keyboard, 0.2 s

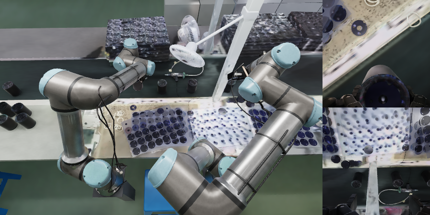R 371 614 553, -1 88 48, -100 -1 1, 88. L -175 915 819, 0 100 0, -81 0 59, 73. Camera 1039, 0 84 54, 100 0 0

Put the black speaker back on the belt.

L> a1 f28 w2 x41
